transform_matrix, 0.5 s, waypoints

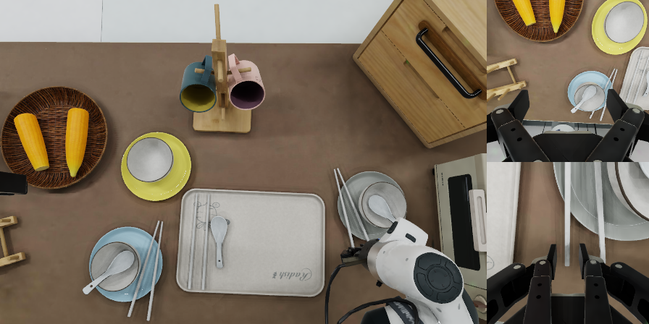R 378 -293 53, 0 0 -100, 19 -98 0, 29. L 512 389 367, 0 0 -100, 5 -100 0, 88. Camera 473 10 904, 15 -2 -99, -1 -100 2
right matrix: 0.981 0.192 0.000 0.378 0.192 -0.981 -0.001 -0.293 0.000 0.001 -1.000 0.053; gripper: 0.029
left matrix: 0.999 0.053 0.004 0.512 0.053 -0.999 0.004 0.389 0.005 -0.004 -1.000 0.367; gripper: 0.088

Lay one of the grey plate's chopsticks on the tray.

right matrix: 0.982 0.191 0.001 0.380 0.191 -0.982 -0.001 -0.292 0.001 0.001 -1.000 0.027
